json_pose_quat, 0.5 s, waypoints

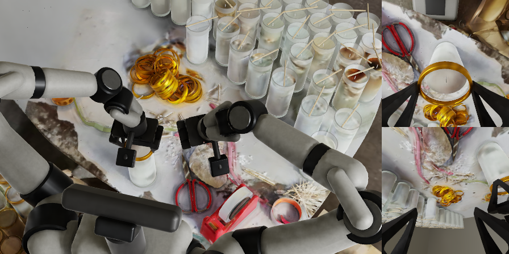R 368 -54 256, 44 23 -87, -47 88 0, 89. L 336 109 175, 0 0 -100, -5 100 0, 78. Camera -267 -163 1260, 53 12 -84, 22 -98 0
{"right": {"position": [0.368, -0.054, 0.256], "rotation": [0.247, -0.234, 0.938, 0.059], "gripper": 0.089}, "left": {"position": [0.336, 0.109, 0.175], "rotation": [0.001, 0.023, -1.000, 0.001], "gripper": 0.078}}

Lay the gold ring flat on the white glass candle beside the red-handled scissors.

{"right": {"position": [0.368, -0.053, 0.256], "gripper": 0.090}, "left": {"position": [0.337, 0.110, 0.173], "rotation": [-0.008, 0.022, -1.000, -0.001], "gripper": 0.090}}
